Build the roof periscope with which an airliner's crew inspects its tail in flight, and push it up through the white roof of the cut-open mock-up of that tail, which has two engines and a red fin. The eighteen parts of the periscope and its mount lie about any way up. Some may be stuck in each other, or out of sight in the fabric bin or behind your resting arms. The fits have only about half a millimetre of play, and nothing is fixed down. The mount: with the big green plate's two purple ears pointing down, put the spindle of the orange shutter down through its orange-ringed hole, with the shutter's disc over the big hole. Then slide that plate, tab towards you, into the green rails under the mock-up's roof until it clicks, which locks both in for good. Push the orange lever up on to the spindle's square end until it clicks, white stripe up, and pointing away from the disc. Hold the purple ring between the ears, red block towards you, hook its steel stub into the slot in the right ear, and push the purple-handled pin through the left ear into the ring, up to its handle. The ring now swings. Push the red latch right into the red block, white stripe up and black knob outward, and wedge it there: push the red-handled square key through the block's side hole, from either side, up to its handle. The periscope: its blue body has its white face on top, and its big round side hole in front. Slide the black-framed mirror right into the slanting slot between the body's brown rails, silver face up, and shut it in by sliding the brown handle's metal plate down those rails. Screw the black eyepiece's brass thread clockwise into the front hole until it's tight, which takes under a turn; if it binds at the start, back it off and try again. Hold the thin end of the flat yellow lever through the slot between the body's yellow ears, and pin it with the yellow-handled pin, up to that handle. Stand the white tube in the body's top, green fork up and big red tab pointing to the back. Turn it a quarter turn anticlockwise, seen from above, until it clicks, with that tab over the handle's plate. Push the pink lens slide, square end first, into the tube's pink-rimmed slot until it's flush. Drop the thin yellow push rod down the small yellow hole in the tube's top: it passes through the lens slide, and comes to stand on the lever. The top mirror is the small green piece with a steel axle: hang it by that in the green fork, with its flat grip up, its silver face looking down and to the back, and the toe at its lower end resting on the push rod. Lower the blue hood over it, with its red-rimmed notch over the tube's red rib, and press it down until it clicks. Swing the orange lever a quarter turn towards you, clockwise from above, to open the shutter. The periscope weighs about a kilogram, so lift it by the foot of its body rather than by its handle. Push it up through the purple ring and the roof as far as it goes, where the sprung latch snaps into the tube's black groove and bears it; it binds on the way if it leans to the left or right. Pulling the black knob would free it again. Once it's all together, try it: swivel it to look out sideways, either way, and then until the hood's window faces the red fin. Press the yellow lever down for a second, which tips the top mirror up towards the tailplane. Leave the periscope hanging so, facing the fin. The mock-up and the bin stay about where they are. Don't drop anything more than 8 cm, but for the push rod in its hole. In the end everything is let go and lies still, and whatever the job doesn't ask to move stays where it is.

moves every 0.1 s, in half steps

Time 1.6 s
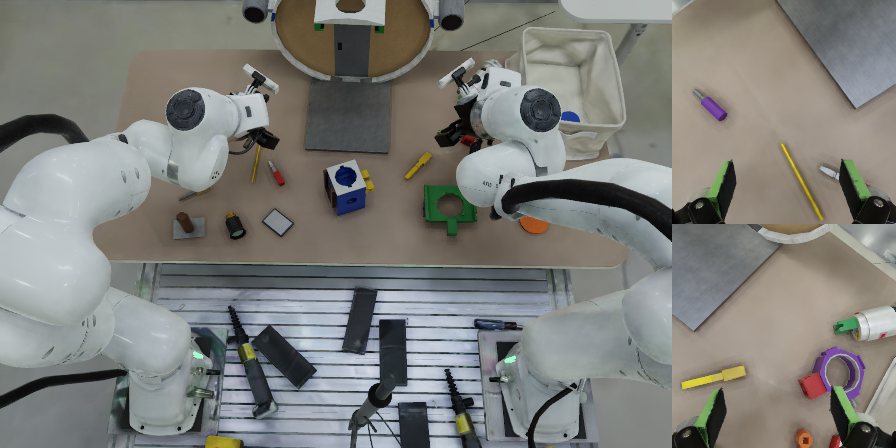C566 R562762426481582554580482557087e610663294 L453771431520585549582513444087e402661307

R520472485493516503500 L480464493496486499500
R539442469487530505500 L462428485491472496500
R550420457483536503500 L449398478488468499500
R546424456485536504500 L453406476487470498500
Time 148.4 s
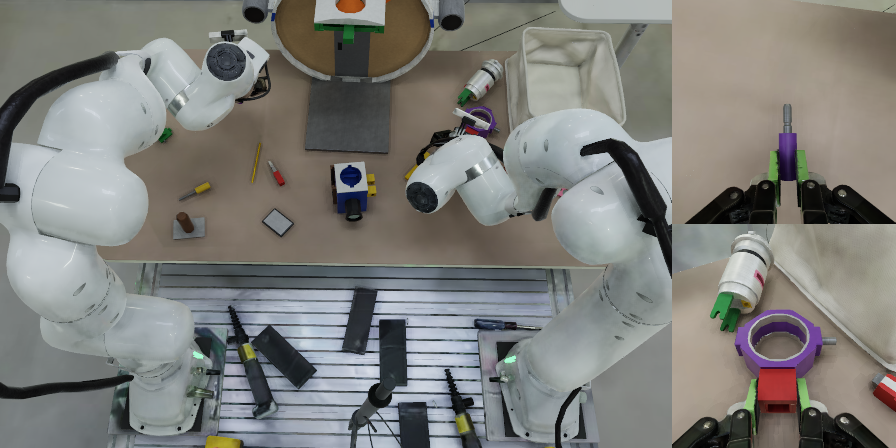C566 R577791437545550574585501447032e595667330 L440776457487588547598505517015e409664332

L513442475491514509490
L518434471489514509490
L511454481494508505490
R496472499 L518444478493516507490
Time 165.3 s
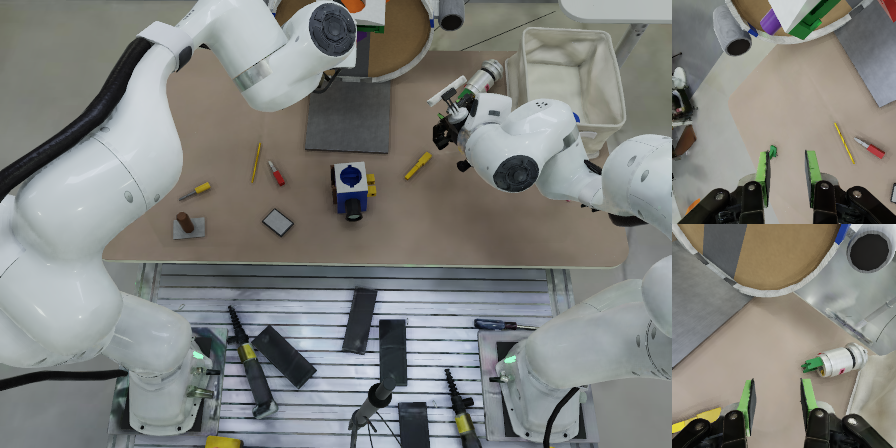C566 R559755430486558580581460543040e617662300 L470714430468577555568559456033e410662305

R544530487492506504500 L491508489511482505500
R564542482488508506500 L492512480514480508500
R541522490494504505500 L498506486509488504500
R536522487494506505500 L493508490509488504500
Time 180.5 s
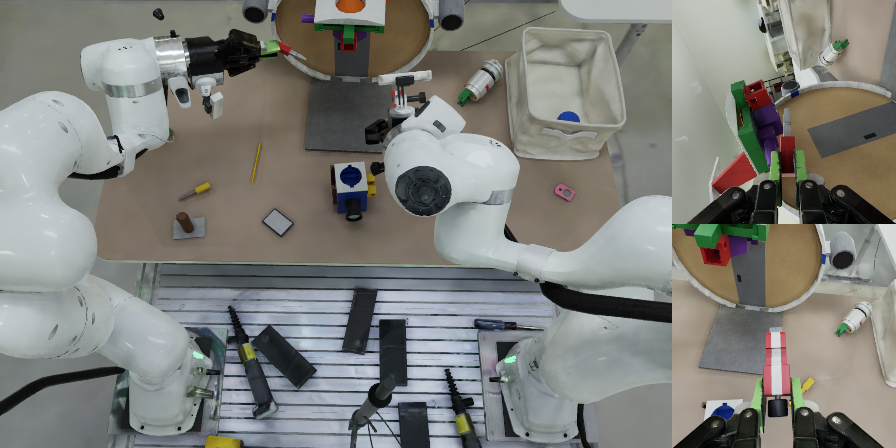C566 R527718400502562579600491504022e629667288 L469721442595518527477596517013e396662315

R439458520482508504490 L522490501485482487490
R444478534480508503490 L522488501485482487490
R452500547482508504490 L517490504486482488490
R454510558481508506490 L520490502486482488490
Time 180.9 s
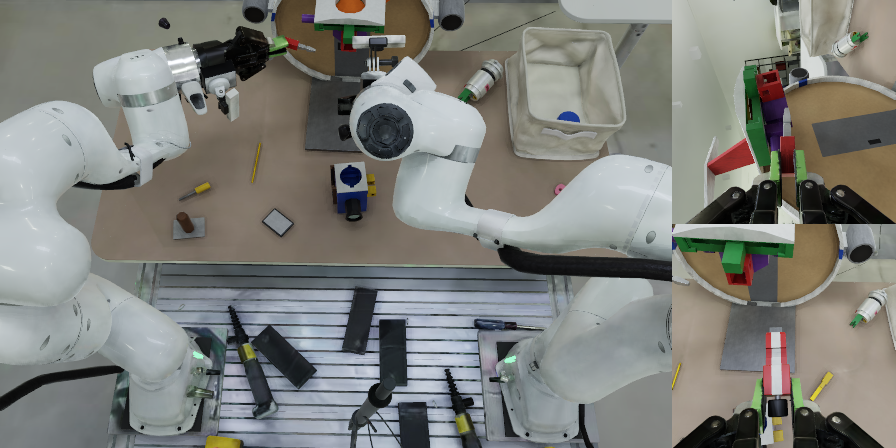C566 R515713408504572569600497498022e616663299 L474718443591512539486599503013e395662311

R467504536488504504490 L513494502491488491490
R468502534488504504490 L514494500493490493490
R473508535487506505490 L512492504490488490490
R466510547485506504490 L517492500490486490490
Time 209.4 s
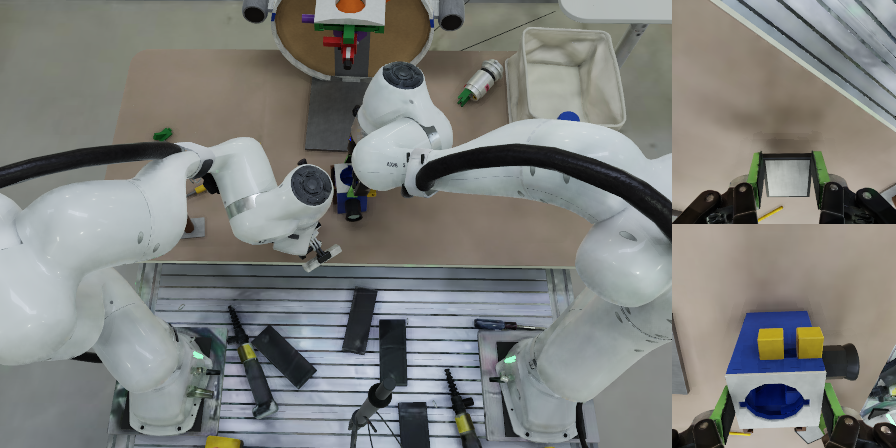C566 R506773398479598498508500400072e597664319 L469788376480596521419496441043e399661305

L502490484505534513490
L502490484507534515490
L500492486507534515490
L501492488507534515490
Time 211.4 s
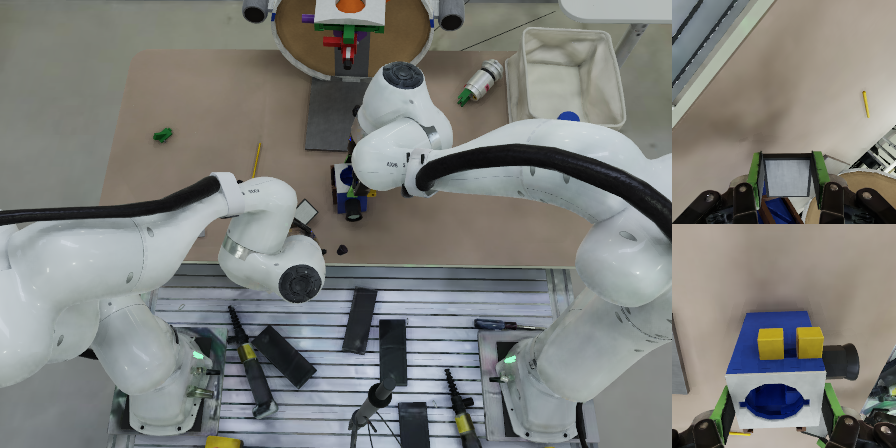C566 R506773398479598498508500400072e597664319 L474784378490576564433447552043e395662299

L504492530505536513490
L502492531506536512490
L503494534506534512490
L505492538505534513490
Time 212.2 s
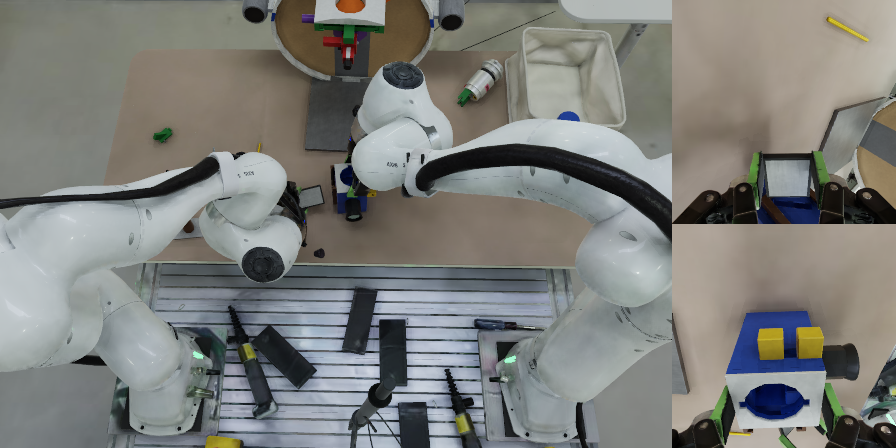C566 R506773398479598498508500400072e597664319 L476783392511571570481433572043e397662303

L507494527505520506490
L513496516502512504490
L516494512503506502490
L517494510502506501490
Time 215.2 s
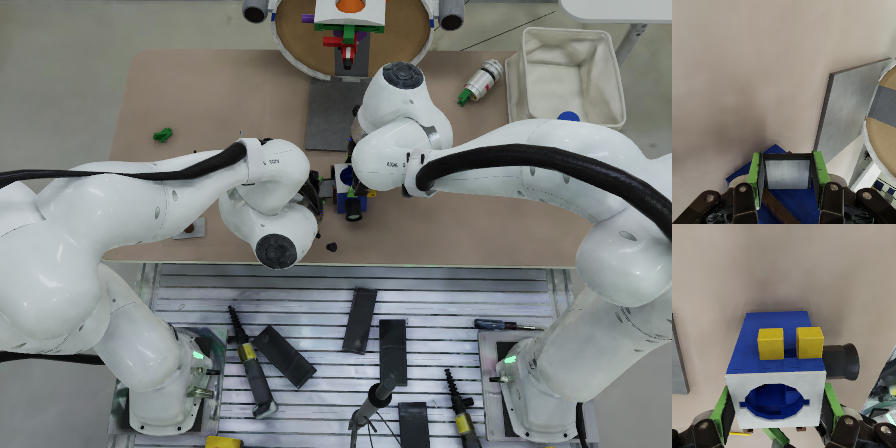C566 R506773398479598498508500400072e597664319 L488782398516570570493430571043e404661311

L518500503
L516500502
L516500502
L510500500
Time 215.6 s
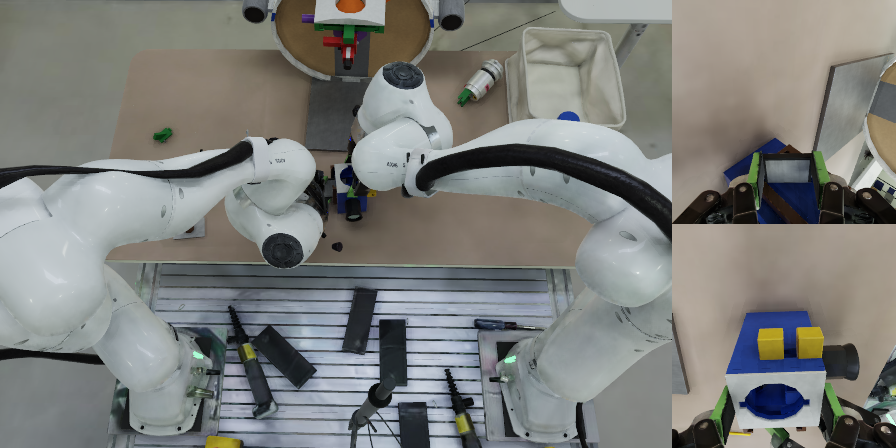C566 R506773398478598498508500400072e597664319 L490782398516570570493430571043e406661312

L504500501
hold
hold
L500500500
L500498500
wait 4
L500498500500500500514
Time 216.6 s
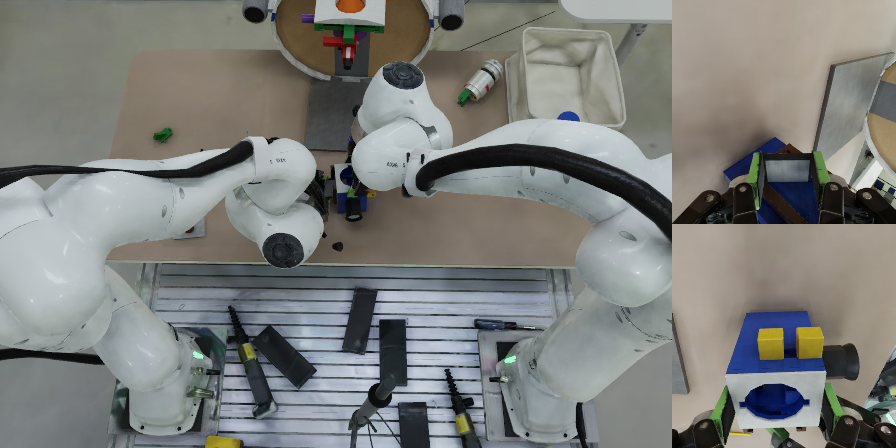C566 R506773398478598498508500400072e597664319 L490782398516570570494430571043e406661312

L500498500500500500509
L500498500500500500509
L497502500
L496506499
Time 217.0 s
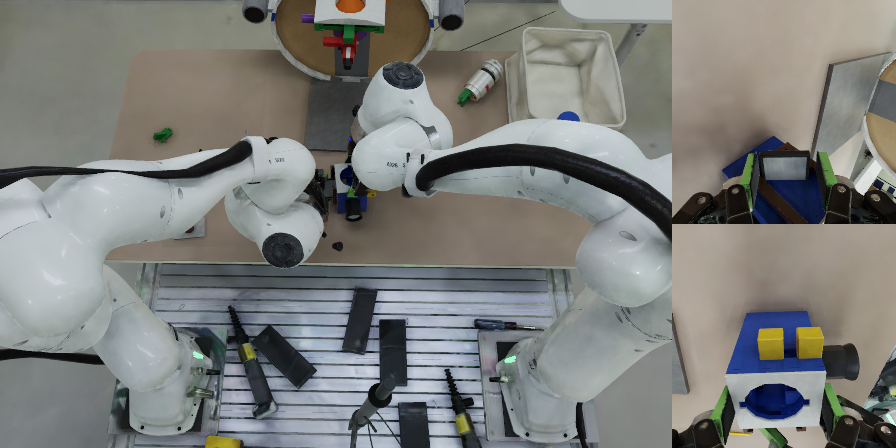C566 R505773398478598498508500400072e597664319 L490782398516570570494430571052e406661312

hold
hold
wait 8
L477500498
L453500496
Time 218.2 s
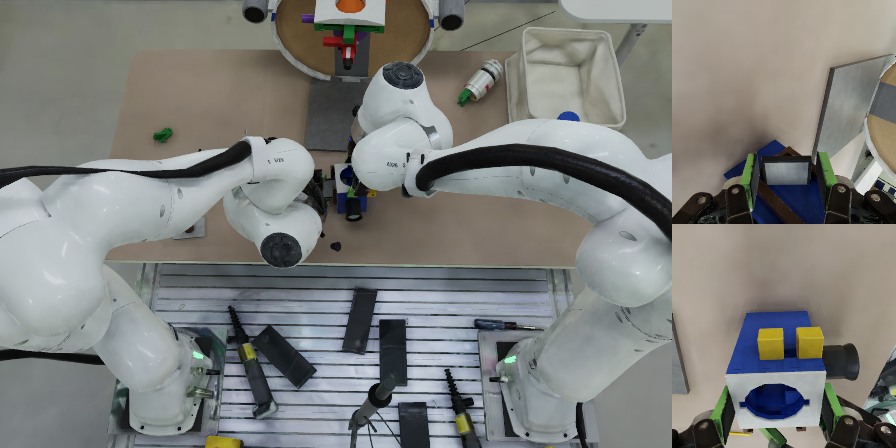C566 R505773398478598498508500400072e597664319 L488782398516570570494430571052e405661311

L438498498495486497460
L444494502490472493460
L464498506486466495460
L471500506483464496462
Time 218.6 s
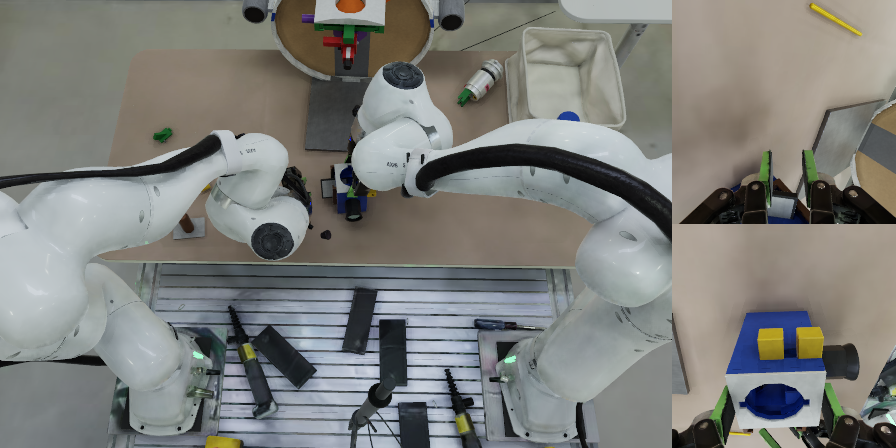C566 R505773398478598498508500400072e597664319 L478782399506575566476437573023e400661308

L477498505483464496473
L480496508485464494483
L483498507485464494493
L483500507483466496500
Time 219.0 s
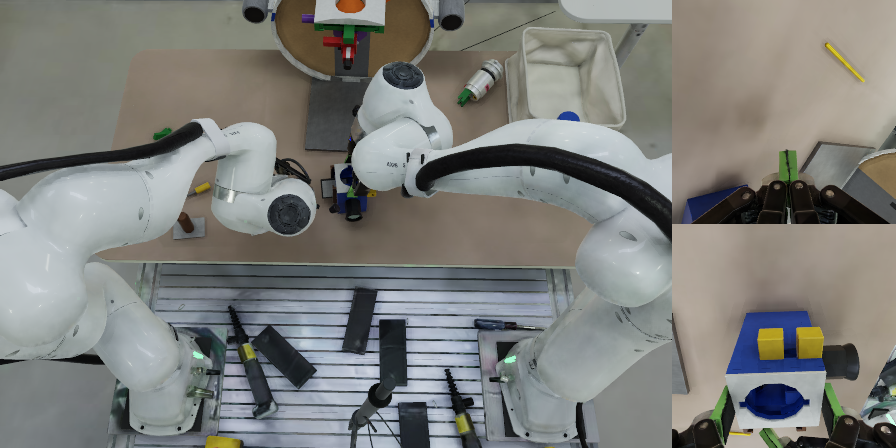C566 R505773398478598498508500400072e597664319 L474782400494581559456445571000e400661308

L483500507483466496500
L481498506483466493500
L481498506483466493500
L481498506483464493500
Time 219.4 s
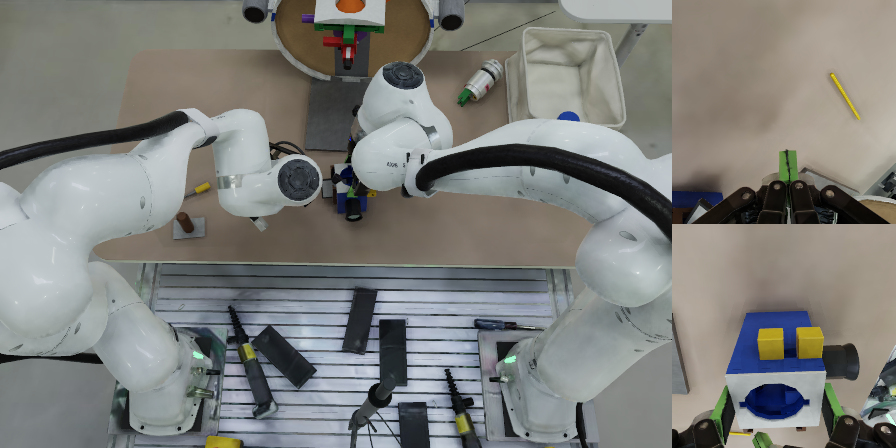C566 R505773398478598498508500400072e597664319 L469782403484588545433457561000e401661311

L482496504484464491500
L482496504484466491500
L480496503483466490500
L483498503481466492500
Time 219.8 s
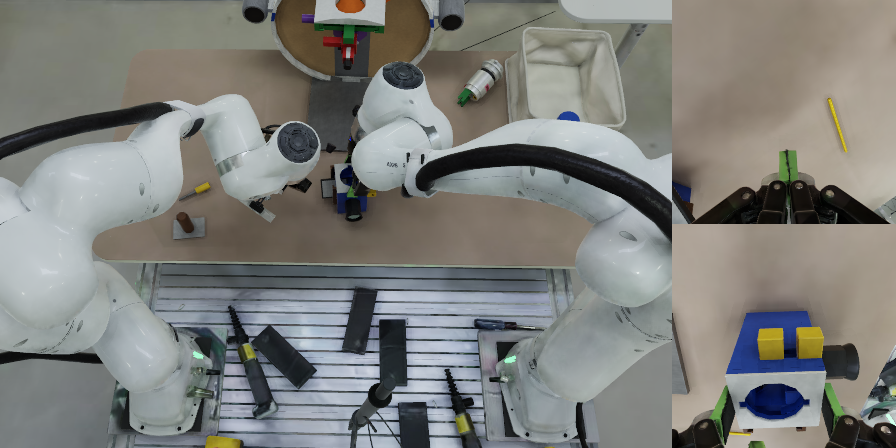C566 R505773398478598498508500400072e597664319 L465781404481593532418467547000e402661313

L489498502481466492500
L492496501481466492500
L494496501481466492500
L497498500481466492500
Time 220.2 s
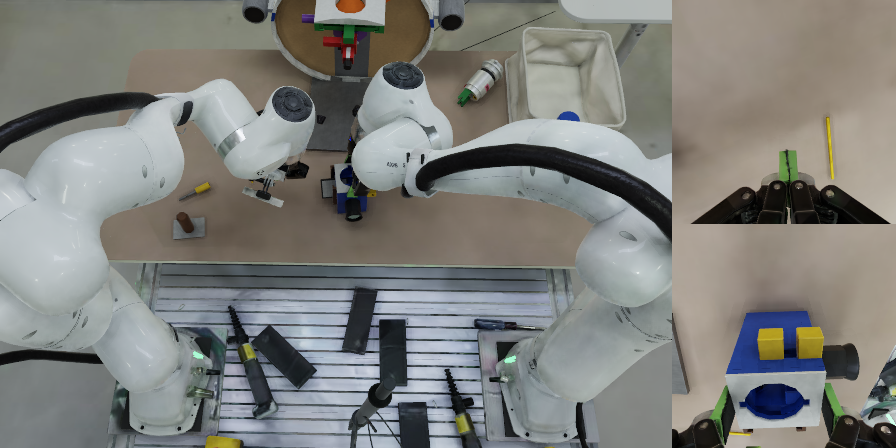C566 R505773398478598498508500400072e597664319 L463780405482597513406479525000e404661317

L504500498482466494500
L507500497480466493500
L510498497479466495500
L511498498479468495500
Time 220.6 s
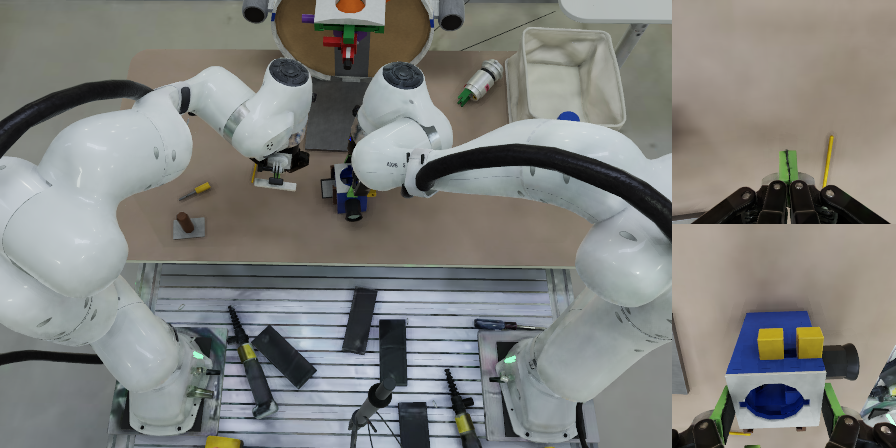C566 R505773398478598498508500400072e597664319 L464781405485599495401485503000e409662322

L515500496479468495500
L519500494479466492500
L516498494478468489500
L515496496479470488500
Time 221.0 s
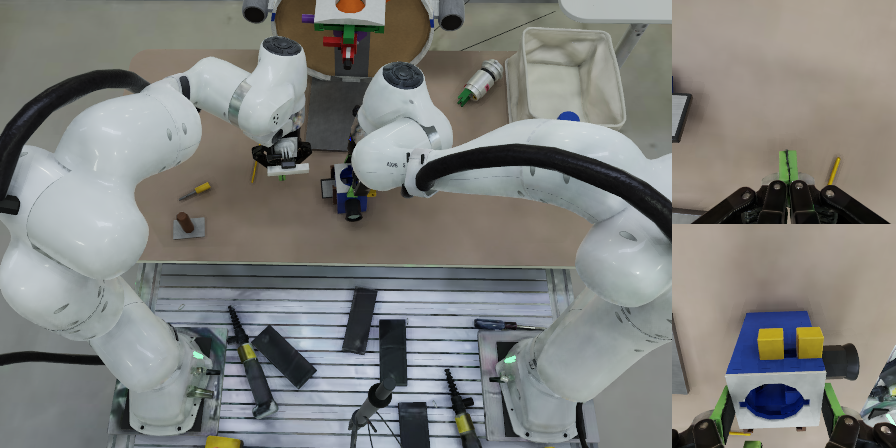C566 R505773398478598498508500400072e597664319 L467781404493597478403489480000e413663327

L515498493479470485500
L513498492477470484500
L512496494478472479500
L511494495480474476500
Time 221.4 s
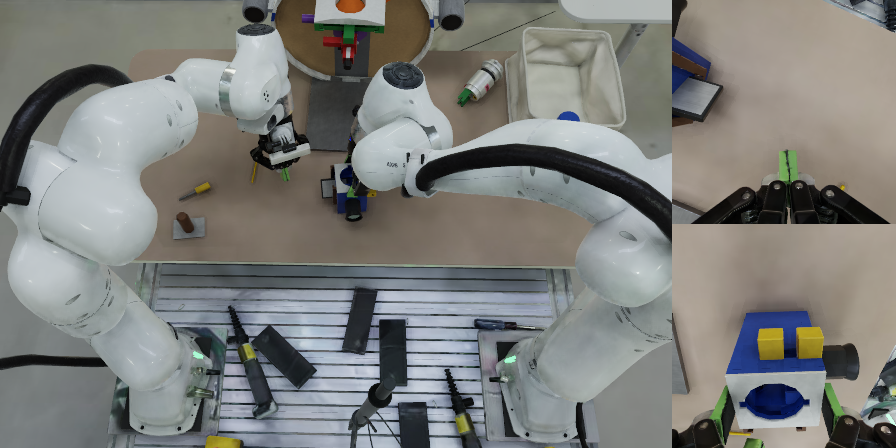C566 R505773398478598498508500400072e597664319 L469780403508594466407495463000e414664330

L509496494483476473500
L507496493483476473500
L510498493484474474500
L513498492486472475500
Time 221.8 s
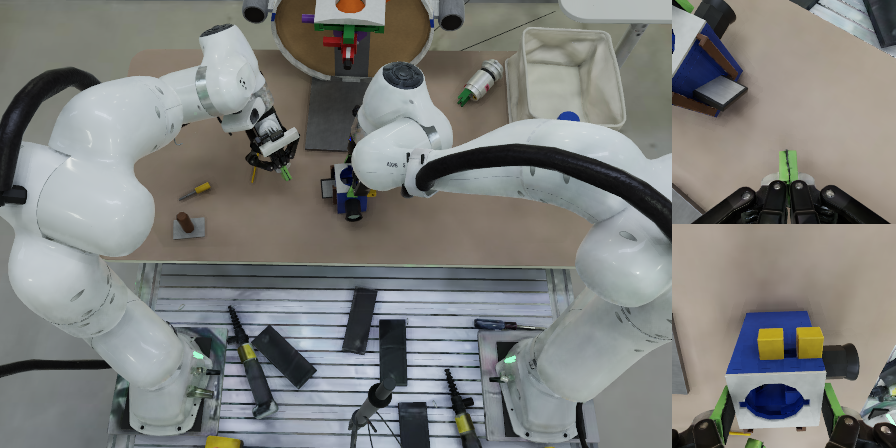C566 R505773398478598498508500400072e597664319 L470780402535584458418506443000e412664332

L515500489489468477500
L517500490491466481500
L518500488492464484500
L520502490490464486500
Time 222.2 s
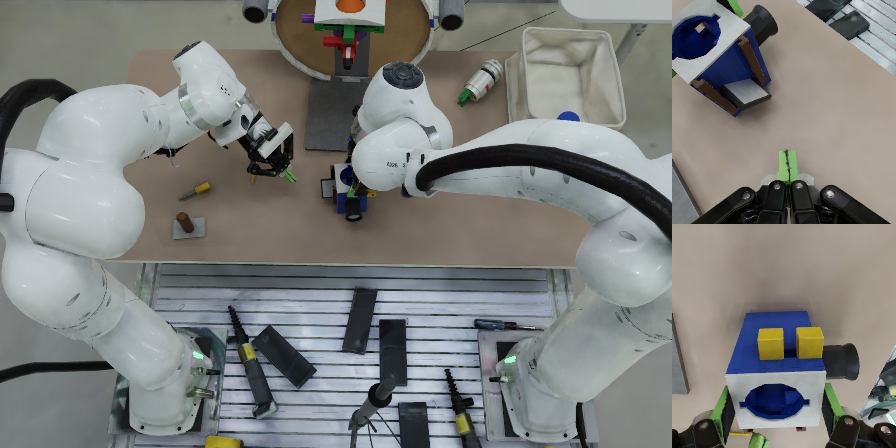C566 R505773398478598498508500400072e597664319 L473780401554576464436509424000e409663329

L520504490492464487500
L520502490495462489500
L523502489494462491500
L525504486493462493500
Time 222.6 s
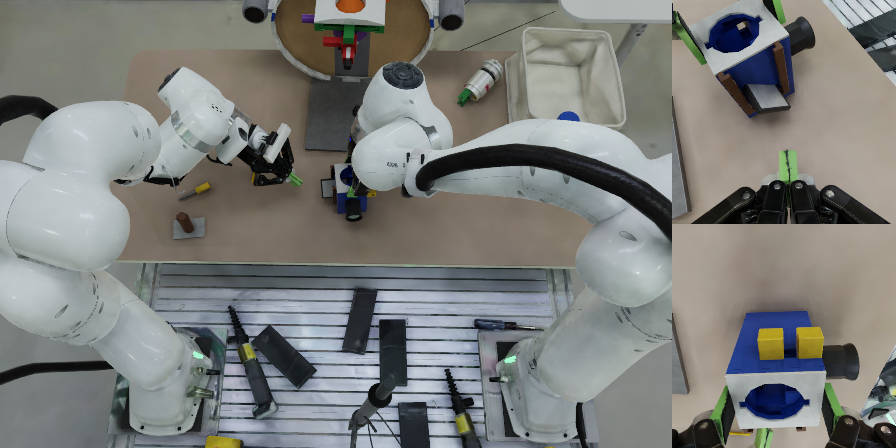C566 R505773398478598498508500400072e597664319 L477781400567570477460508409000e405662325

L523506489493462493500
L521504491495460494500
L514500490498478496500
L513500492498482496500
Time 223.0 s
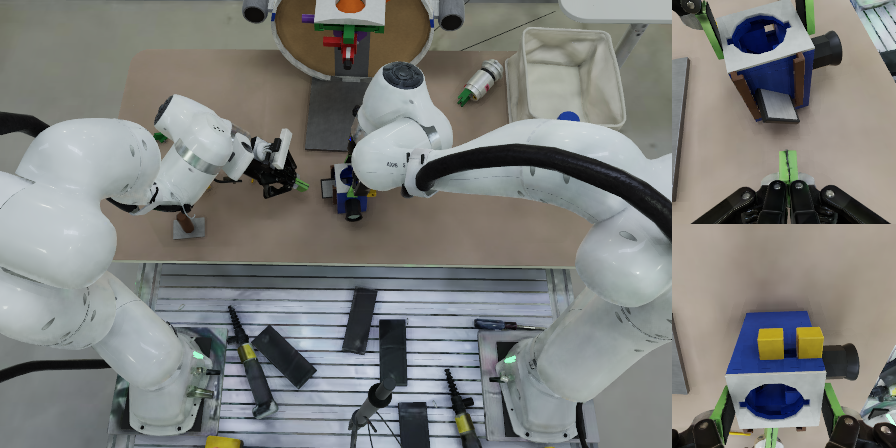C566 R505773398478598498508500400072e597664319 L480783398573567490482505402000e403662320

L514500498495476497500
L515504493498474496500
L516502487498476496500
L513500495496474495500
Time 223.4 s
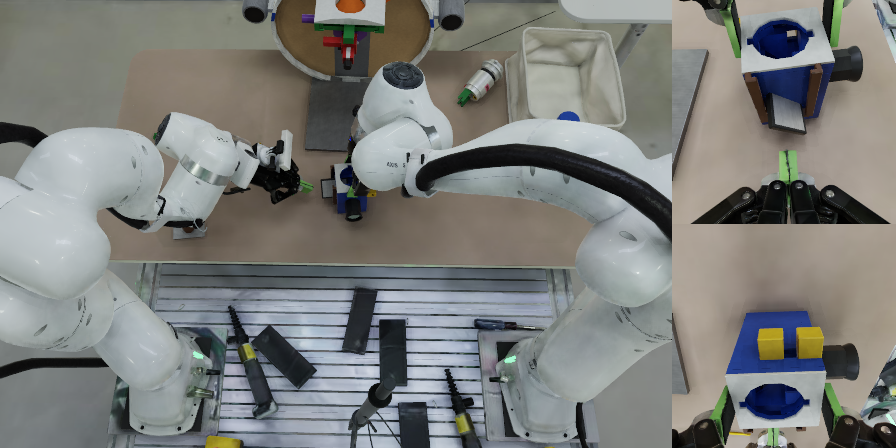C566 R505773398478598498508500400072e597664319 L483783398575566500498503400000e402661318

L513504492495474497500
L510500493498486496500
L503498495
L499496502
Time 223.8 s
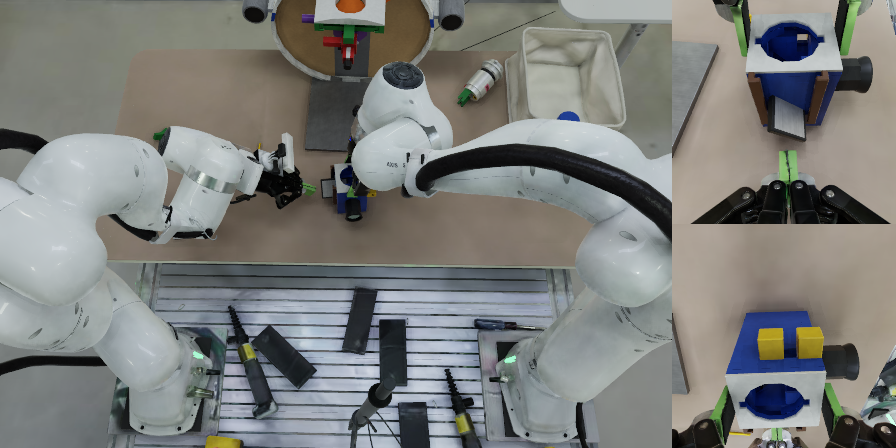C566 R505773398478598498508500400072e597664319 L484784397576564507509500400000e401661317

hold
hold
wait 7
L510500500
L520500500
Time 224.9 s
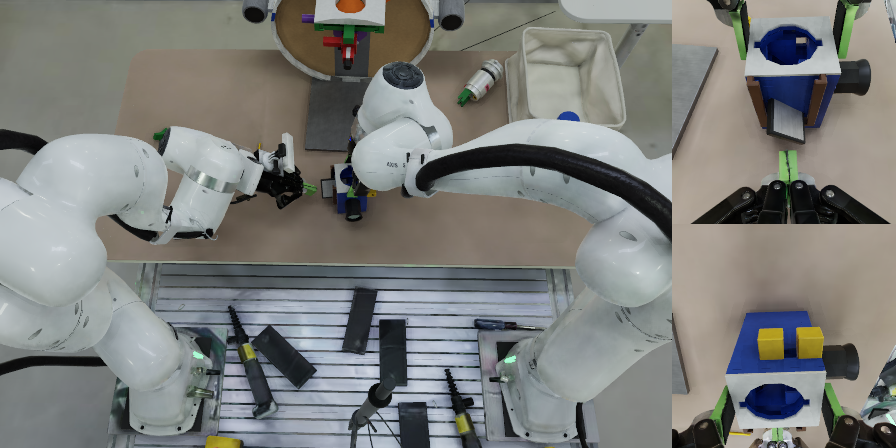C566 R505773398478598498508500400072e597664319 L485784397577564507509500400000e401661317

L528500503
L527504507
L525504506
L525502503
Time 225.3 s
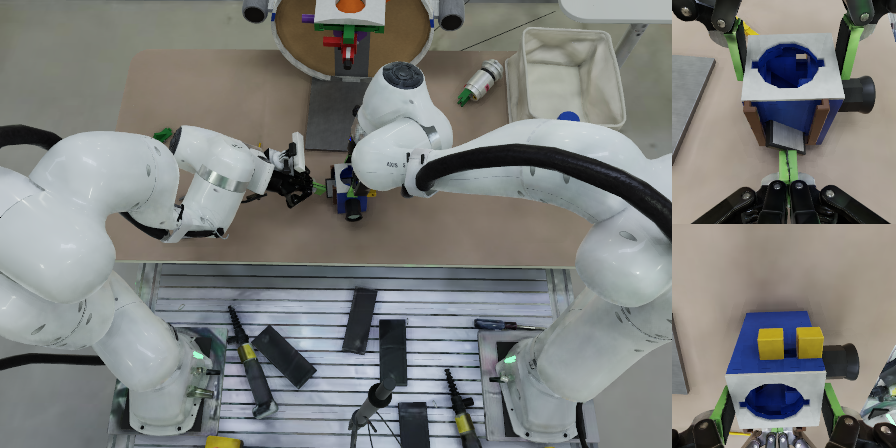C566 R505773398478598498508500400072e597664319 L490783397577563507508500400000e404662318

L516502502
L514502505
L514504505
L519502504
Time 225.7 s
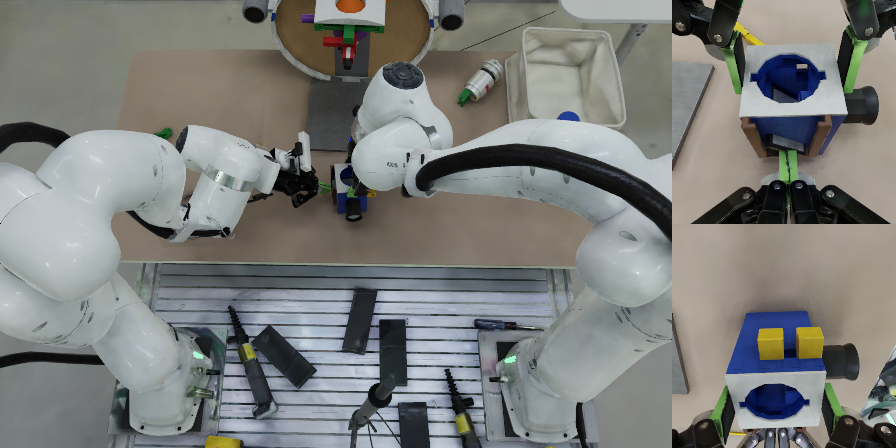C566 R505773398478598498508500400072e597664319 L494783398577563507508500400000e406662320

L510502503
L508502503
L508502503
L513502502
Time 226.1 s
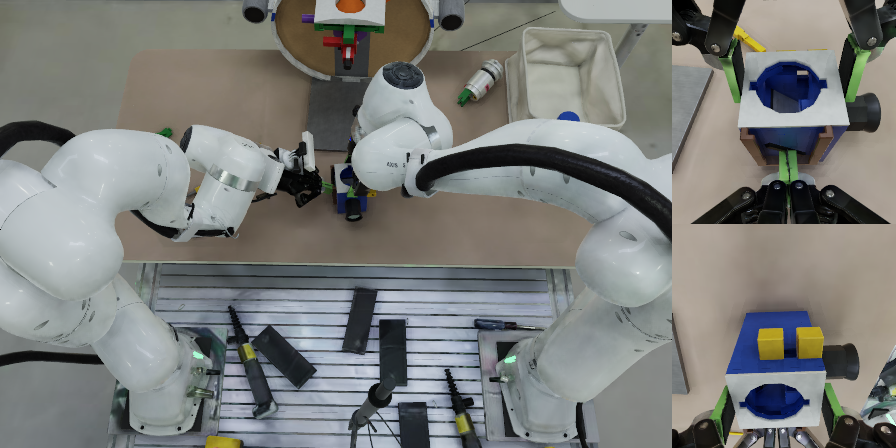C566 R506773398478598498508500400072e597664319 L495783398577564507508501400000e407662320

L513502502
L509502501
L509502501
L509502501
L509502501
L509500501
L509500501
L509500501
L509500501
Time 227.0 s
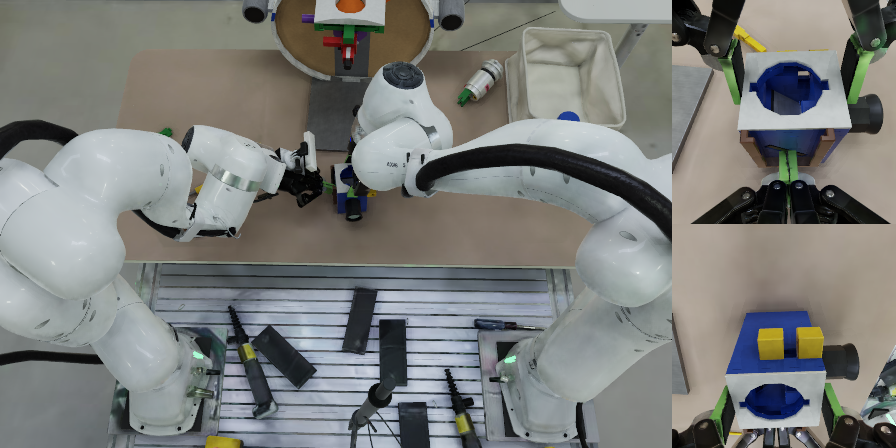C566 R506773398479598498508500400072e597664319 L495784398577564507509501400000e407662320

R498500499500500500515 L509500501
R498500499500500500515 L509500501
R500500500500500500515 L481498496496500502540
R499498502500500500510 L451494490492500504540
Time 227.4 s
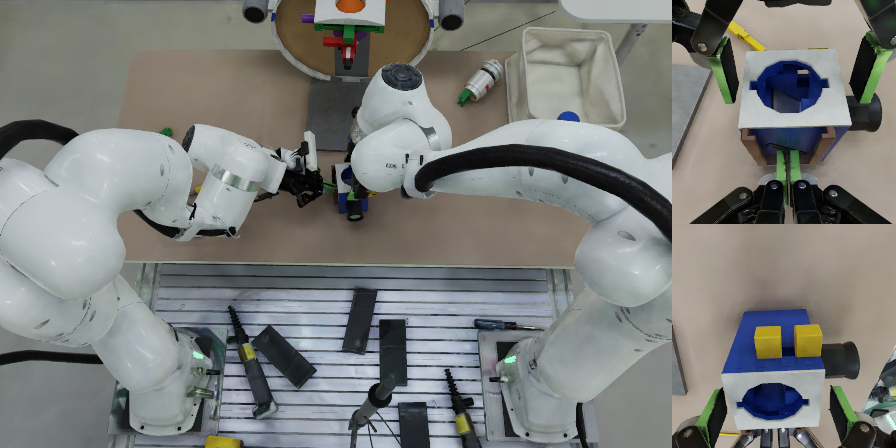C566 R505773398479598498508499400087e596664319 L494784398576565506509499400009e406662320

R502494501 L441482475480504510537
R502496501 L458470463468506514527
R503496500 L467474467465504522517
L458482473469502527508
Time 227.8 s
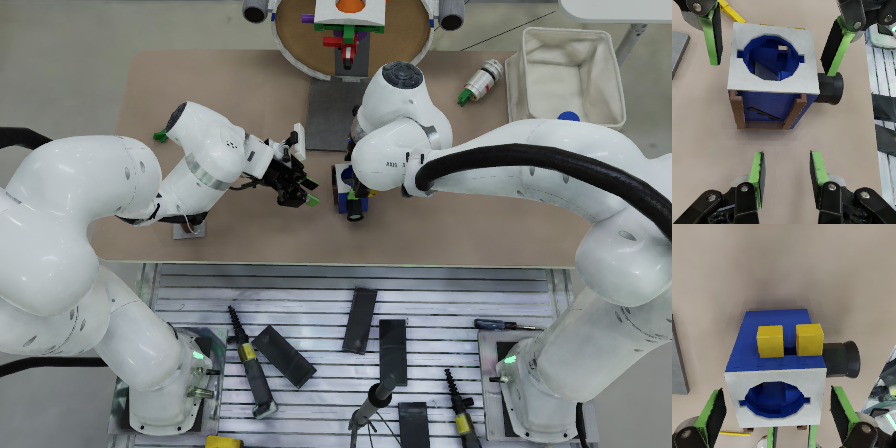C566 R505773398479598498508499400087e597664319 L485779391568572490508479403041e399661313

L447488475474498530500
L443488477477494533500
R504486501 L436496479478492534500
R507472500 L433498480480492535500
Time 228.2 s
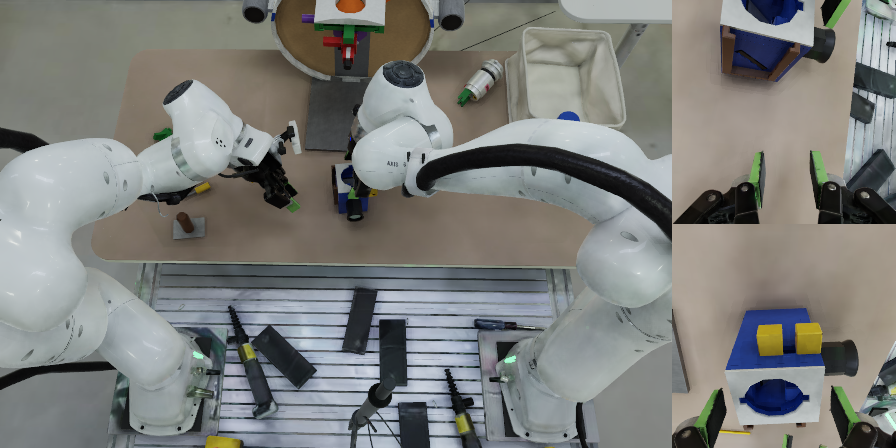C566 R506771398478598498508499400087e597664318 L474778386551583479519466408041e396661308

R520450507499496502460 L434498485483492534500
R530440514498492503460 L438498488486492534500
R527456514498494503460 L456498493491494523500
R530468516497488505463 L462498495494494518500
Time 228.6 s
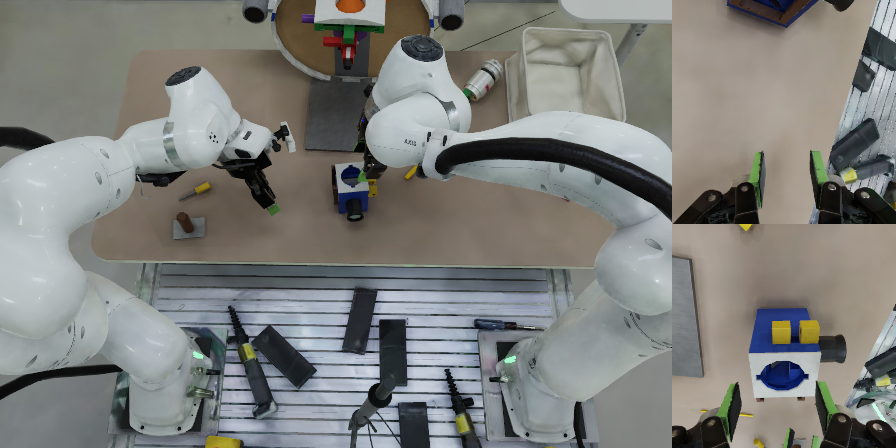C566 R511761400477597496513499401060e602663315 L463777384536590474531462412041e397662305

R537474524497480508473 L459498493495492521500
R553462535495478511482 L447496492494490525500
R535472520495486507492 L468494497496494517500
R530490516495484507500 L465496497496494517500
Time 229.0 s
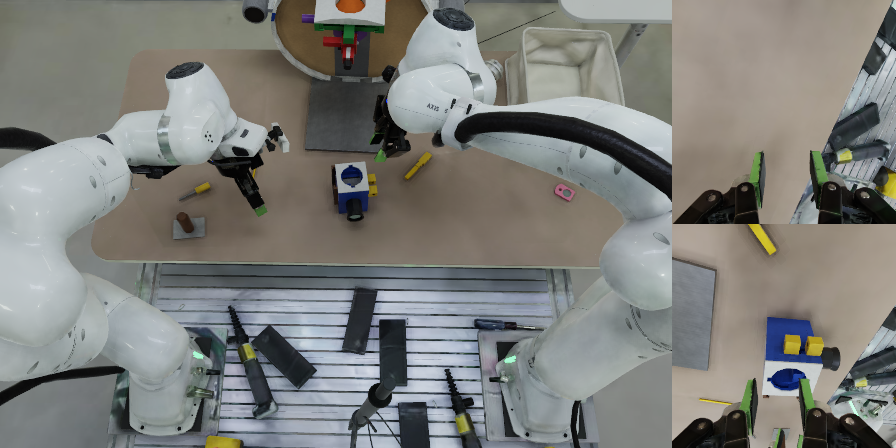C566 R519755405473596490526497404037e605662316 L455777383525593472540464416041e397662303

R539500528497476508500 L453498496495490524500
R554496538496478509500 L447496499497490525500
R552504537496478509500 L450490498498490523500
R544518531495476511500 L446492496497490525500
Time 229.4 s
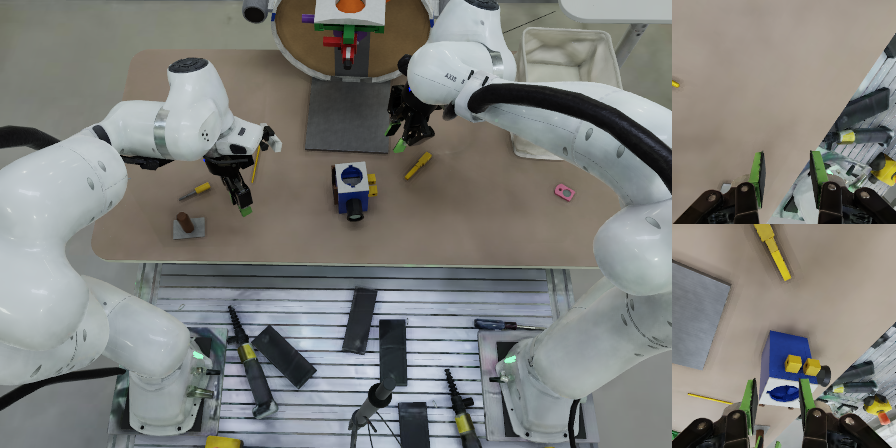C566 R528755411470594484540497408037e605663318 L447776383513595471551469420041e397662302

R549524535493478510500 L447492499499490526500
R549528535494480508500 L450492501500490524500
R541534529497478508500 L450492501501488523500
R544544531496478509500 L447490502501488523500
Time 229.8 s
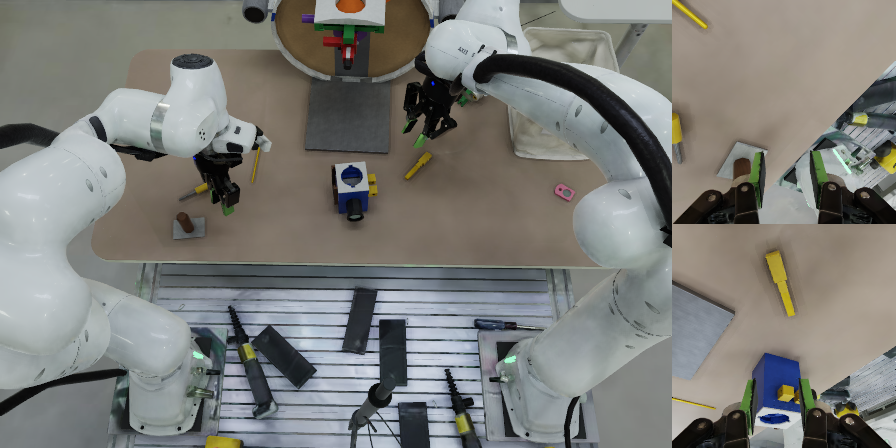C566 R539761417467591475555497416037e602664325 L437775383499596471562478424041e398662300

R530528524495488507500 L464492502501494516500
R522528521497490505500 L468494500501494516500
R524540517499484504500 L458494500500490520500
R536558526498484506500 L447490502501488523500
